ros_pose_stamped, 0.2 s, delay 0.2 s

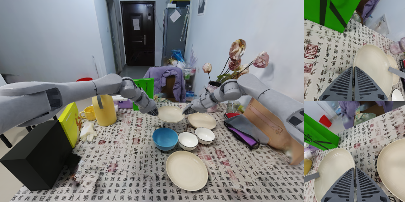R 566 -196 110, 48 45 -75, 4 -87 -49, 3. L 553 -4 109, 44 -43 -79, 4 -87 50, 3. Base. Camera -118 25 604, 86 0 -51, 0 -100 0
right_pose: {position: {x: 0.5664, y: -0.1962, z: 0.1102}, orientation: {x: -0.935, y: 0.045, z: -0.244, w: 0.252}}
right_gripper: {position: 0.0032}
left_pose: {position: {x: 0.5526, y: -0.0041, z: 0.1090}, orientation: {x: 0.942, y: 0.079, z: 0.214, w: 0.246}}
left_gripper: {position: 0.0033}
base: {forward: 0.0000, left: 0.0000, turn_left: 0.000}

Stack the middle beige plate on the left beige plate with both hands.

right_pose: {position: {x: 0.5635, y: -0.1962, z: 0.1174}, orientation: {x: -0.934, y: 0.046, z: -0.246, w: 0.254}}
right_gripper: {position: 0.0000}
left_pose: {position: {x: 0.5486, y: -0.0049, z: 0.1147}, orientation: {x: 0.942, y: 0.079, z: 0.215, w: 0.247}}
left_gripper: {position: 0.0000}
